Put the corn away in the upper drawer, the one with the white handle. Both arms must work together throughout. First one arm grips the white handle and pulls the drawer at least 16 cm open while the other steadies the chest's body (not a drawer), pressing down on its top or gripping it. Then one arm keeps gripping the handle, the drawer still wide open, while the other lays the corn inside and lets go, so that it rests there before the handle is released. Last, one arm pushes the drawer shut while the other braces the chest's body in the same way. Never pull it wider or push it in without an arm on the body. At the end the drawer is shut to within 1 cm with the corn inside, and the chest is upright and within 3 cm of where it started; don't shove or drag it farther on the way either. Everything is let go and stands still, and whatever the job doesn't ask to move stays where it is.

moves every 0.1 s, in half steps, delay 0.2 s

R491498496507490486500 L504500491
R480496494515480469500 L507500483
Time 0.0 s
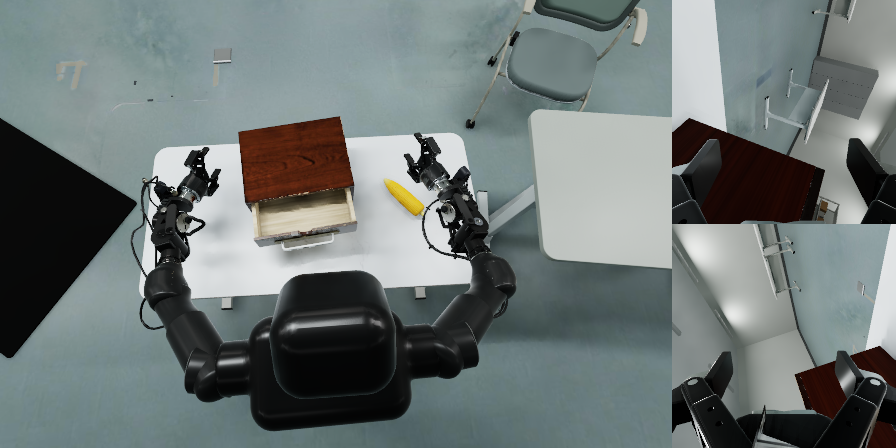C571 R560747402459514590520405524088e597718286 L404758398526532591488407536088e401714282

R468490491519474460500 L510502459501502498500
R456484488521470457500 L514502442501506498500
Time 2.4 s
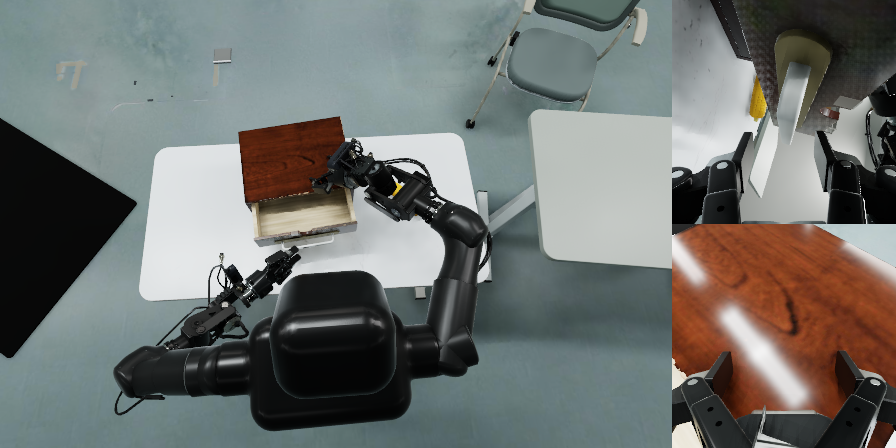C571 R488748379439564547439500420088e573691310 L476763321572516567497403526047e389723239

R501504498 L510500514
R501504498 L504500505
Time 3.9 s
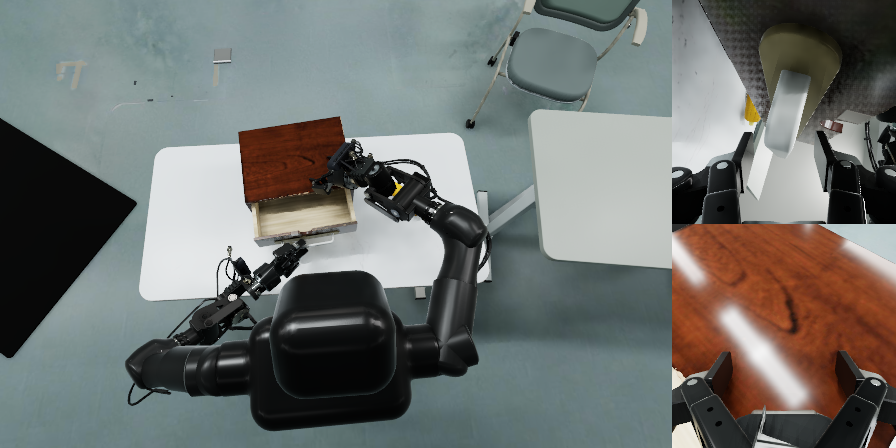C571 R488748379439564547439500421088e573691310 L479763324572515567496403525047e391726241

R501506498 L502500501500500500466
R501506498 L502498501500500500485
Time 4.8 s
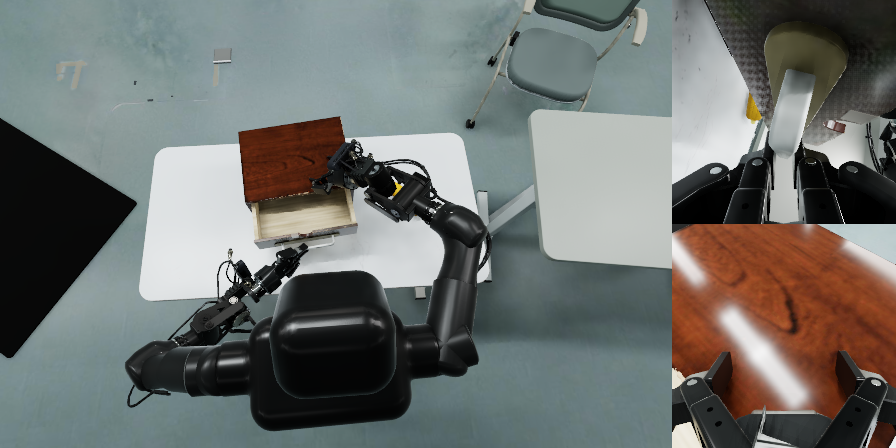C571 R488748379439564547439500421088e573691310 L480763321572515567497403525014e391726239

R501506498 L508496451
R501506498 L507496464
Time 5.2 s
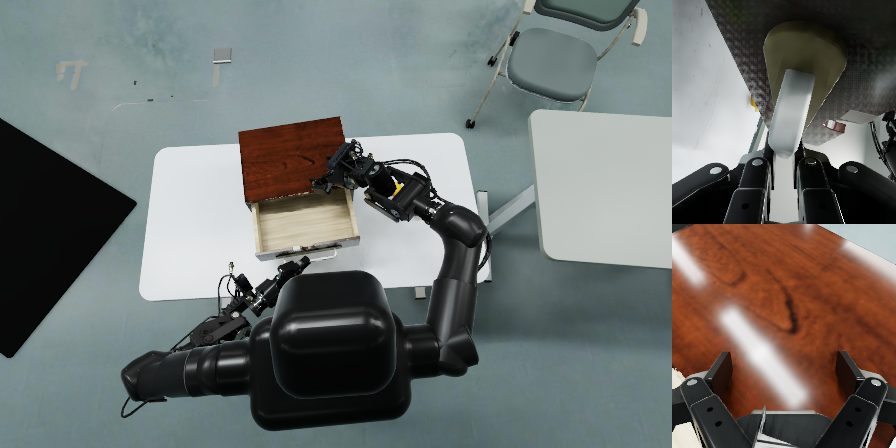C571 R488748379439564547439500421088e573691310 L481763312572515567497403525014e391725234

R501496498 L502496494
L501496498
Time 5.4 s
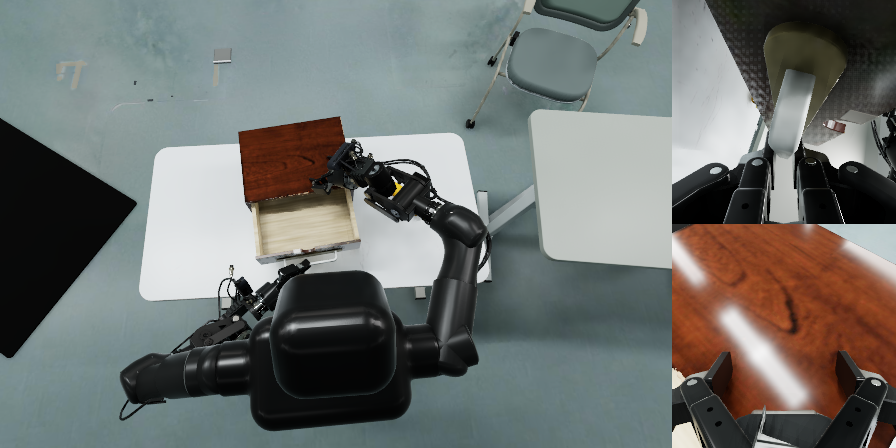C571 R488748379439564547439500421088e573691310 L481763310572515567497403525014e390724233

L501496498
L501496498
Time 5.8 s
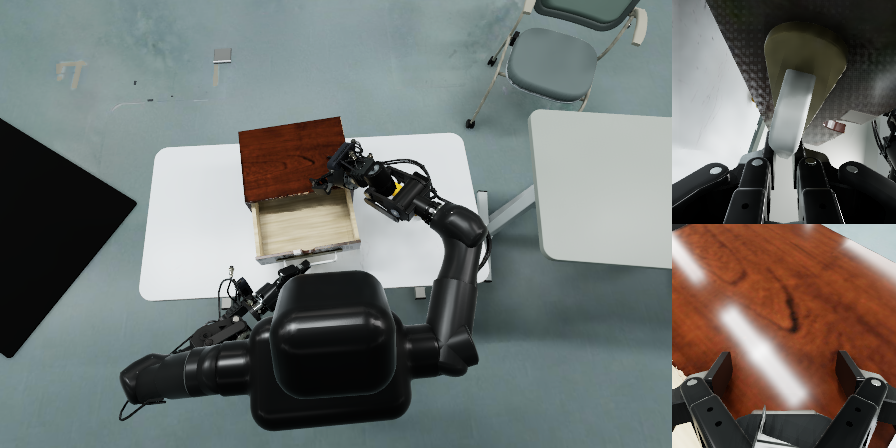C571 R488748379439564547439500420088e573691310 L481763309572515567497403525014e390724233

L503496499
L503498499
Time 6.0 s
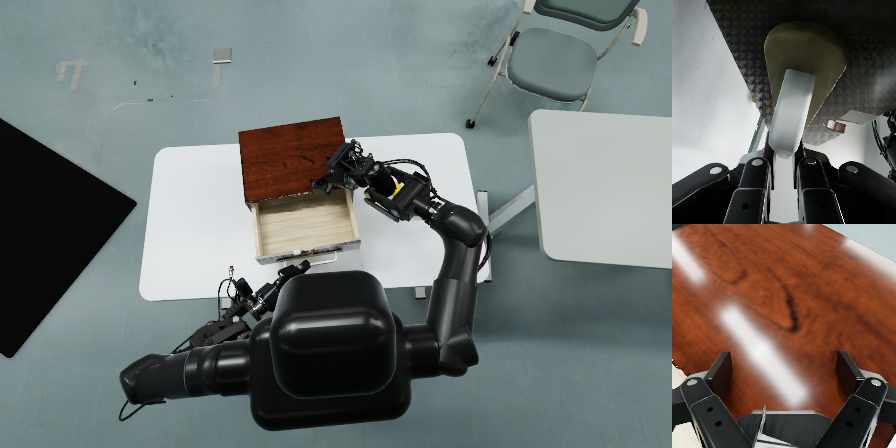C571 R488748379439564547439500420088e573691310 L481763309572515567496403525014e390724233

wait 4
R516484498
R534468496
R576462493498502499500
R607464486495504497500
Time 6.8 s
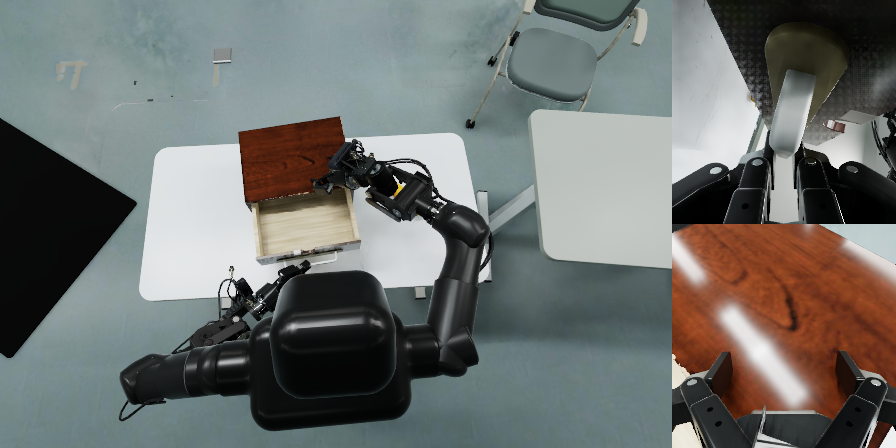C571 R491745378439564546439500420088e577689309 L481763309572515567496403525014e390724233

R635474488494508494500
R643484486495508492500
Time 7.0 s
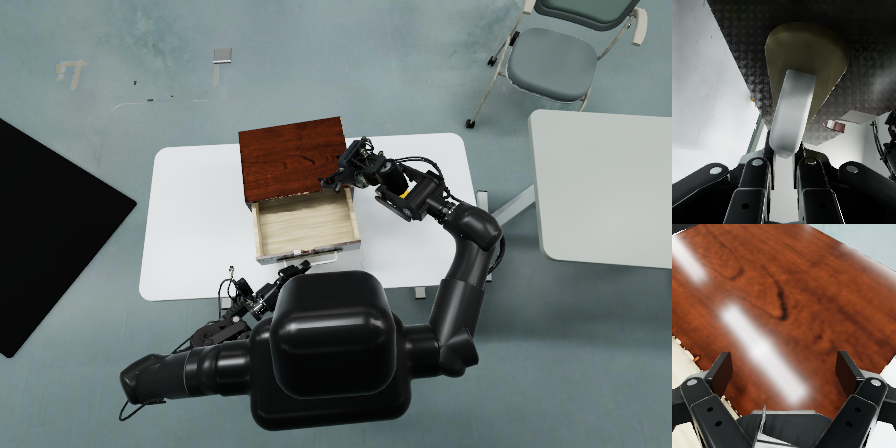C571 R498743377440565546439499420088e581687307 L481763309572515567496403525014e390724233

R646510485494508491500
R644526484494508491500
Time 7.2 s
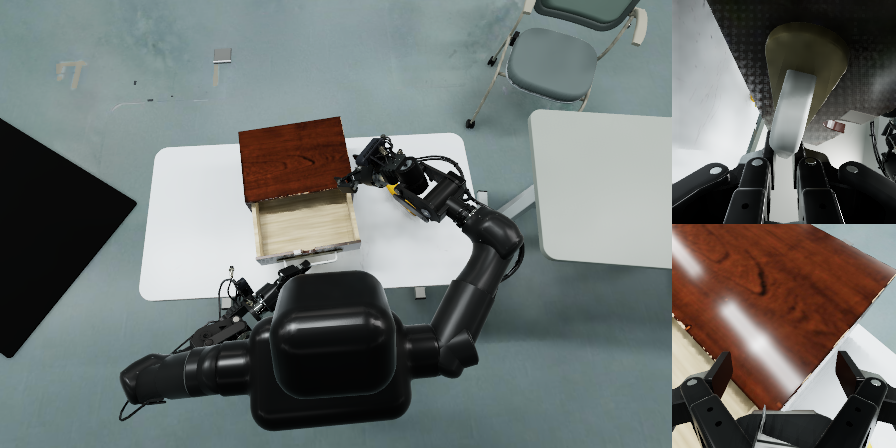C571 R511740375442567545438499422088e590683302 L481763309572515567496403525014e390724233

R635556483492510490500
R625576484492510490500
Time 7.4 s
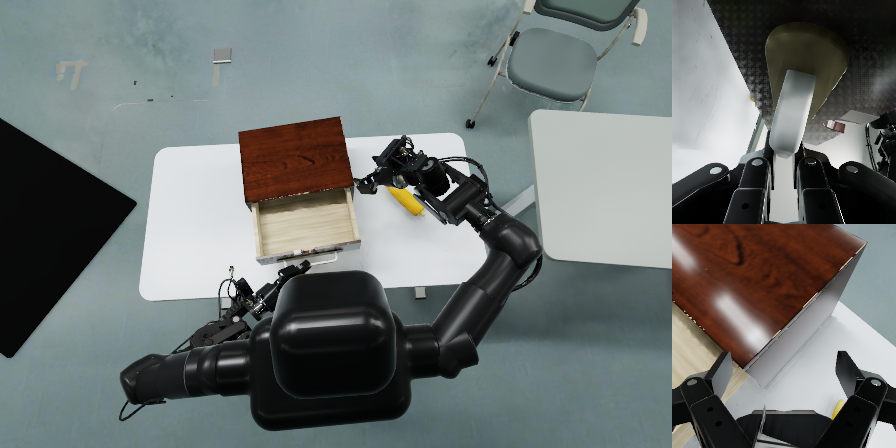C571 R525741374445570545436500423088e596681297 L481763309572515567496403525014e390724233

R612596482489510491500
R605606485489510491500
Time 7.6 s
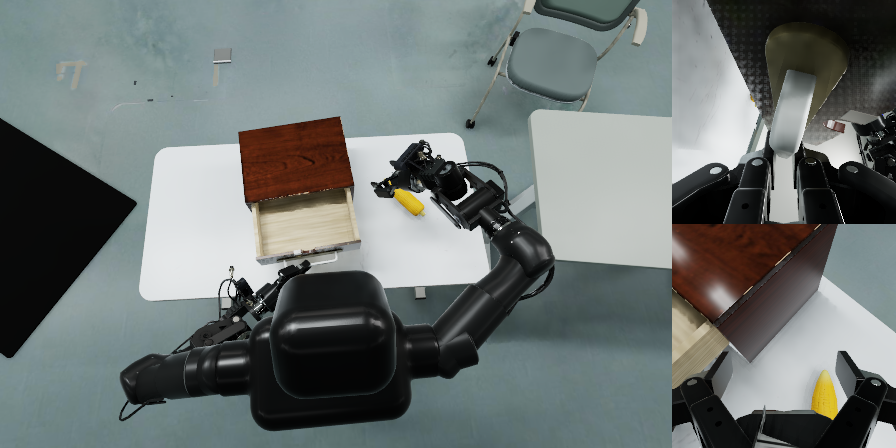C571 R538747372449573545434500425088e601681293 L481763309572515567496403525014e390724233

R589608484489508491500
R578606484491508492500
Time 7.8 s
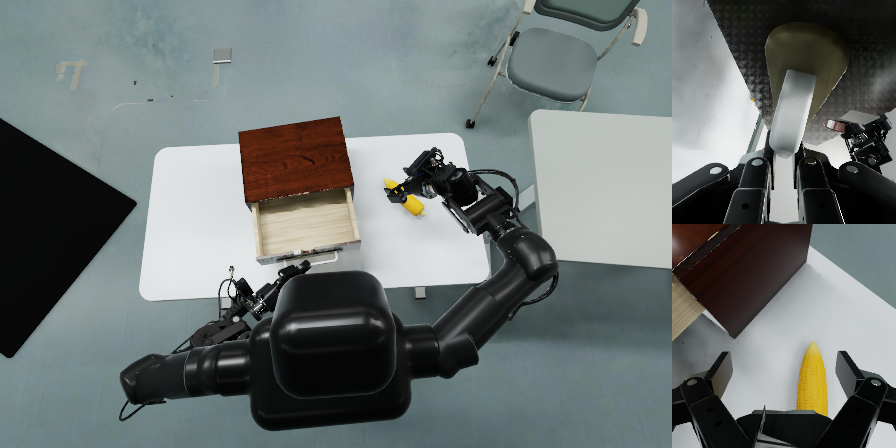C571 R548756371452576545432500427088e603684291 L482763309572515567496403525014e390724233

R556590487493506493500
R544578488491506492500
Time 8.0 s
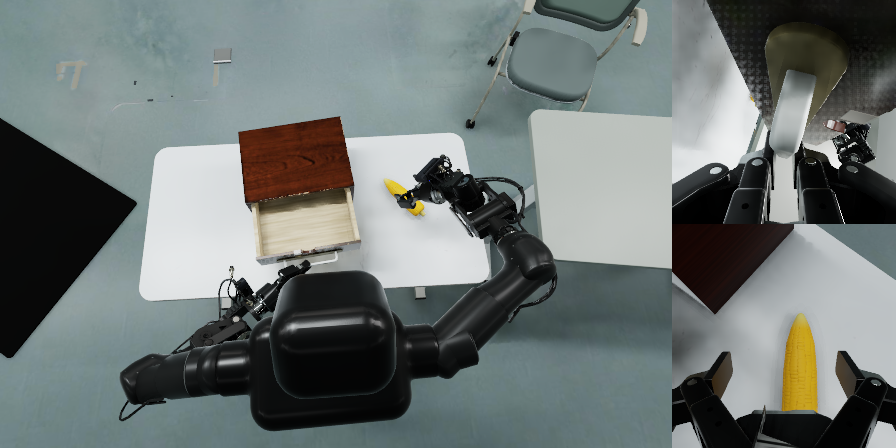C571 R557766370456578544429500429088e603687290 L482763309572515567496403525014e390724233

R526552493493502496500
R516536494
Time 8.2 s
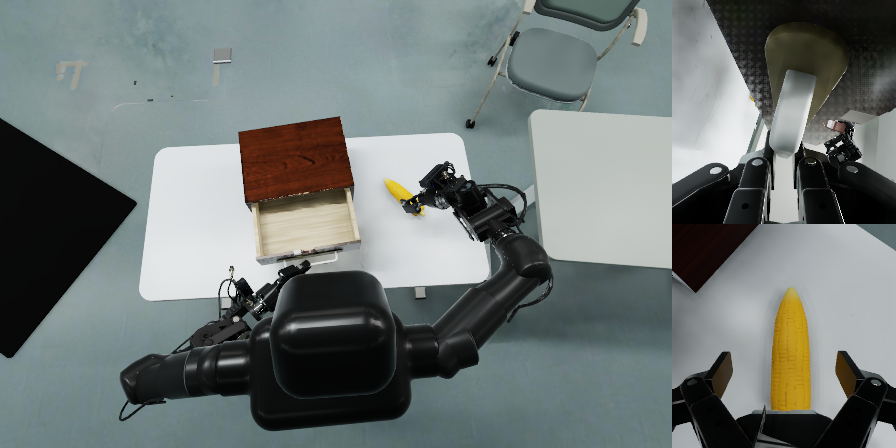C571 R563775369459580543428501431088e603690291 L482763309572515567496403525014e390724233

R509520497
R503510495
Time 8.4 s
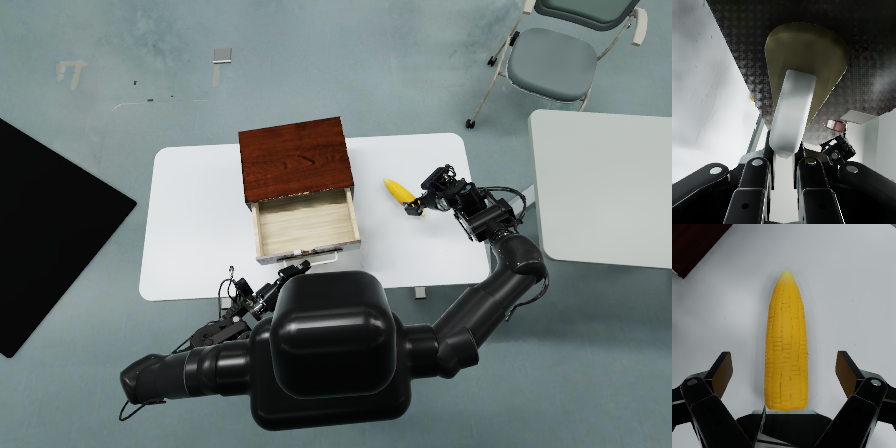C571 R565779369460581542427500431088e602692291 L482763309572515567496403525014e390724233

R499504497
R499504497
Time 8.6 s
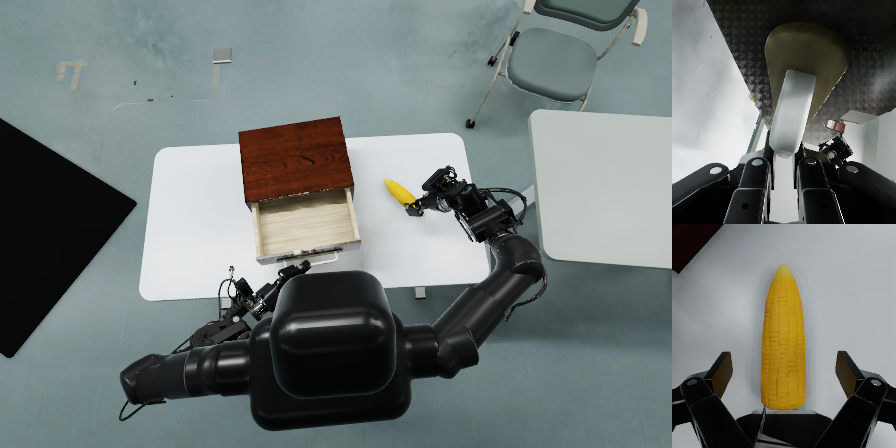C571 R566780369460582542427500431088e602693292 L482763309572515567496403525014e390724233

R499504497
R499504497
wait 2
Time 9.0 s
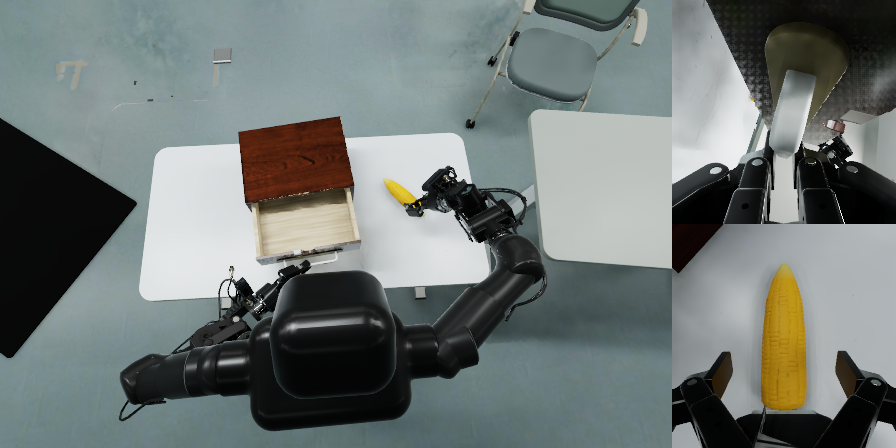C571 R566781368460582542427500431088e602693292 L482763309573515567496403525014e390724233

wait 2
R494518506
R487538513
R482552512
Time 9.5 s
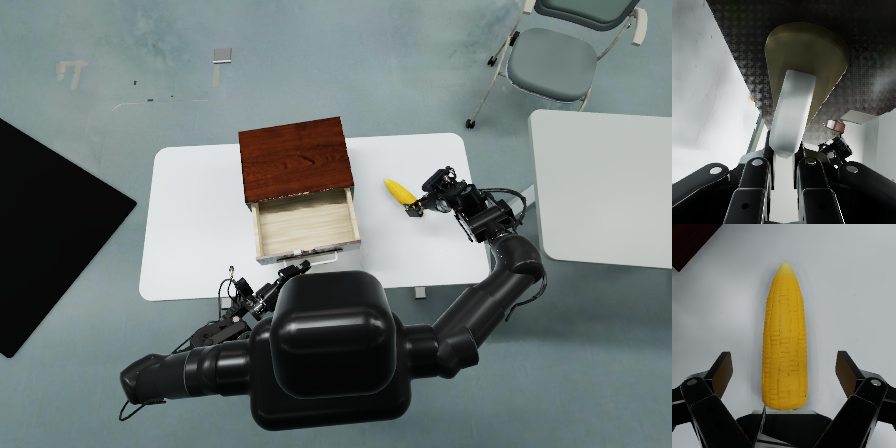C571 R566781369460582542427500431088e601694292 L482763309573515567496403525014e390724233

R482554512
R486546510
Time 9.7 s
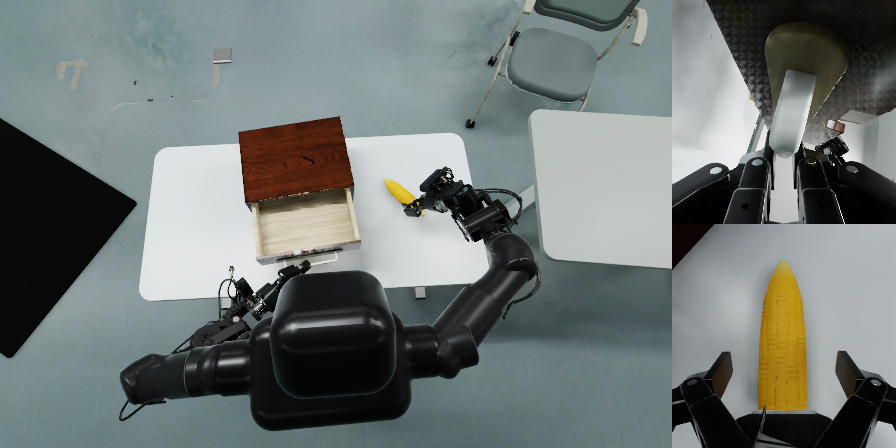C571 R565785370460582542427500431088e599697294 L482763309573515567496403525014e390724233

R488538507
R492526505
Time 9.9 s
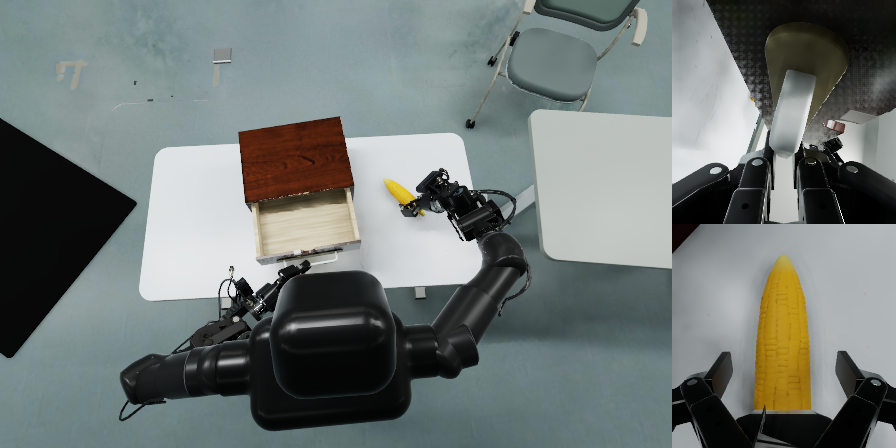C571 R563790372460582542427500431088e596700296 L482763309573515567496403525014e390724233

R493518503
R496510502500502500460
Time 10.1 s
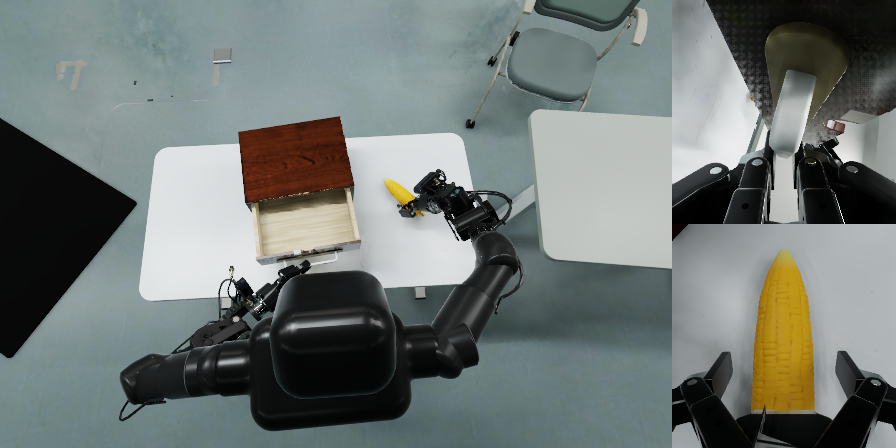C571 R562794372460582542427500431088e594703297 L482763309573515567496403525014e390724233

R498504499500502500460
R500500500500502500460
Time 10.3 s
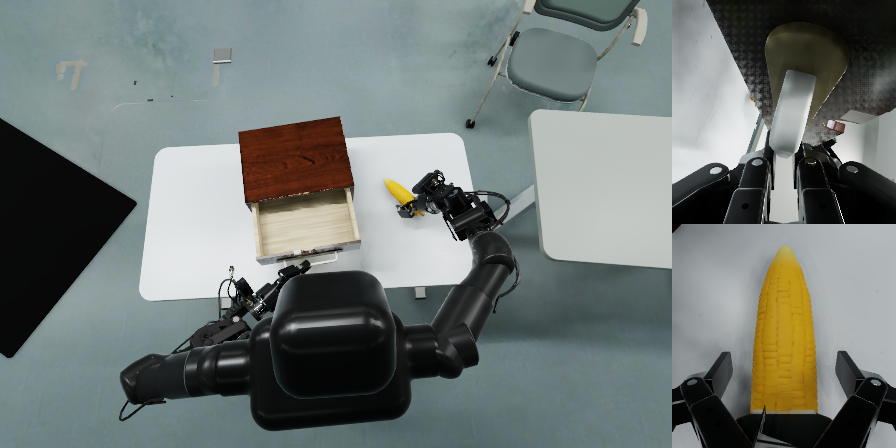C571 R562795373460582542427500431083e593704297 L482763309573515567496403525014e390724233

R500500500500500500460
R502500501500500500460
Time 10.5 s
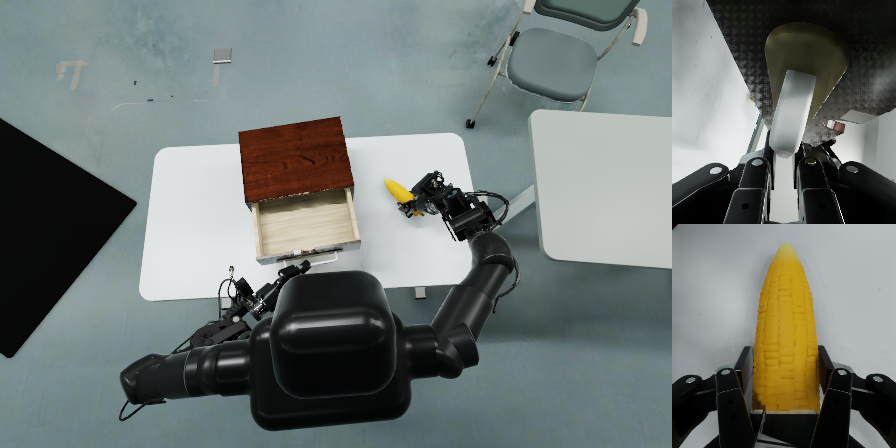C571 R562796372461582542427500432051e593704297 L482763309573515567496403525014e390724233

R502500501500500500460
R498478499500500500460
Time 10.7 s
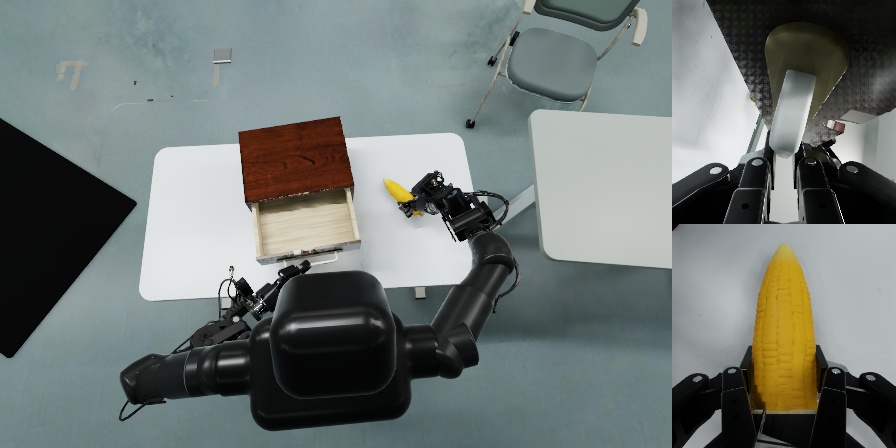C571 R562795372461582542427500432051e593704297 L482763309573515567496403525014e390724233

R497456498
R488424492
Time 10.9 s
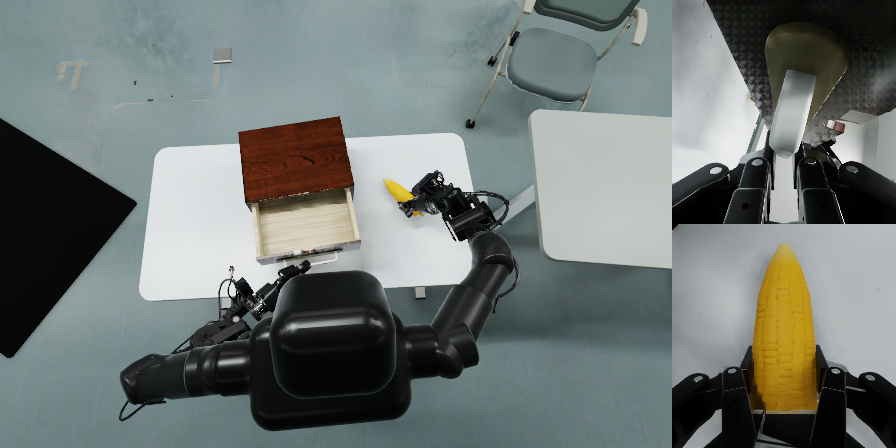C571 R562795372461582542427500432050e593704297 L482763309573515567496403525014e390724233

R481408485
R479414481
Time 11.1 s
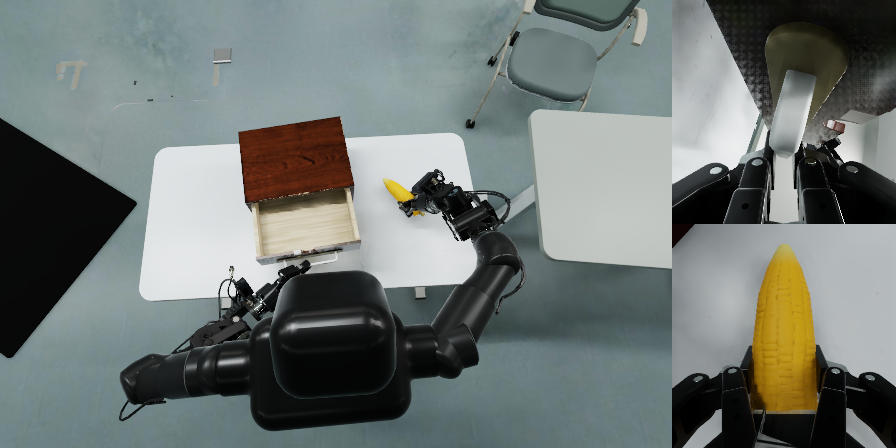C571 R561791371461582541427500432050e596700296 L482763309573515567496403525014e390724233

R480430482
R489460491
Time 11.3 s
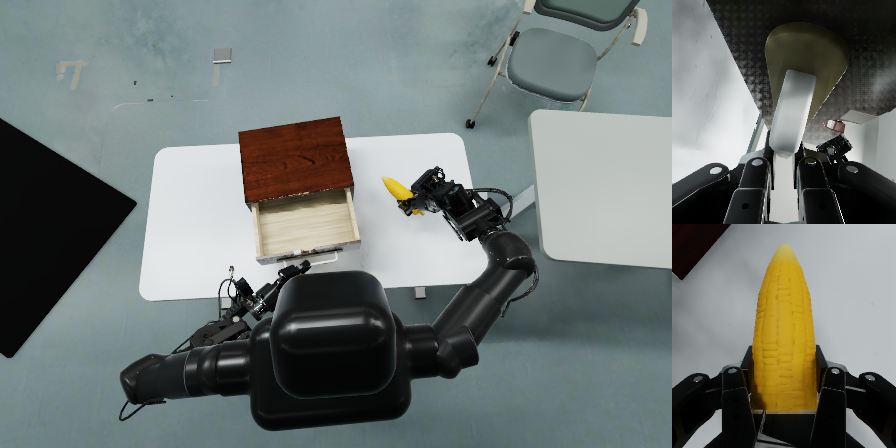C571 R559782369461582541427500432050e600694294 L482763309573515567496403525014e390724233

R496482499
R501496503
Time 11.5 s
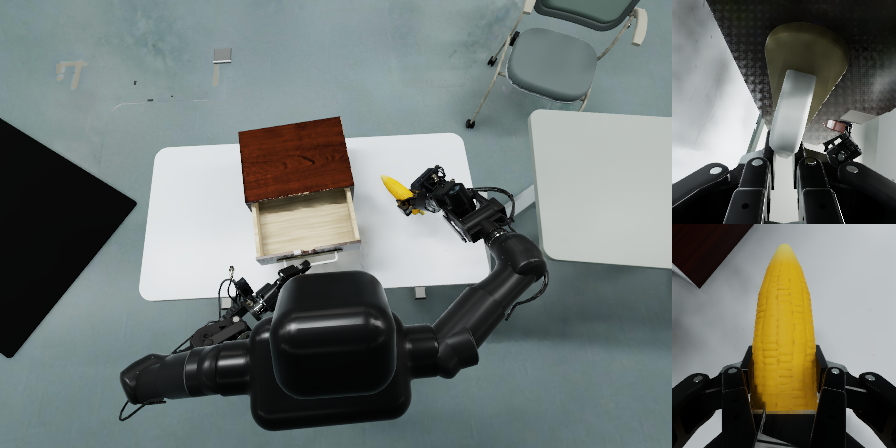C571 R557777367461582541427500432050e602691292 L482763309573515567496403525014e390724233

hold
hold
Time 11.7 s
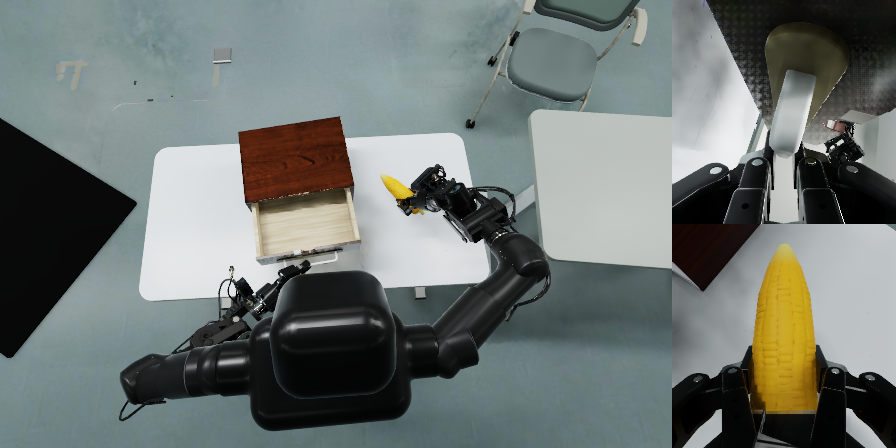C571 R557776367461582542427500432050e602690291 L482763309573515567496403525014e390724233

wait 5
R495486497500498500490
R489474491500494500490
R477444480500486500490
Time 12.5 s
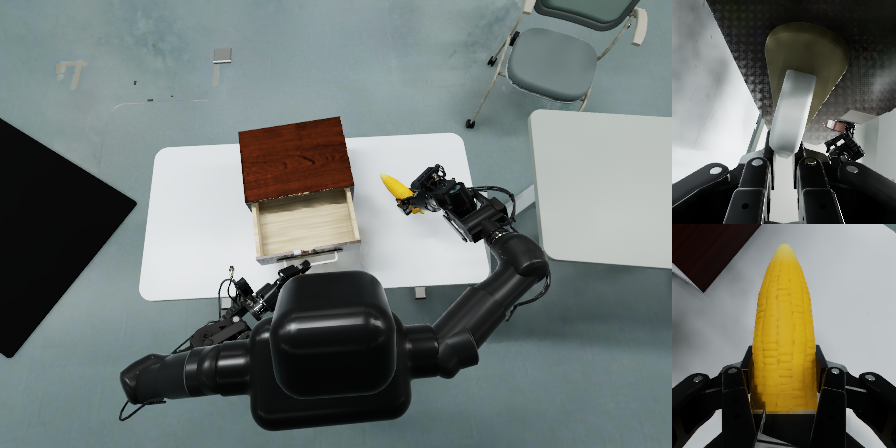C571 R557775367461582542427500431050e602690291 L482763309573515567496403525014e390724233

R468422472500480500490
R457396467502474501490
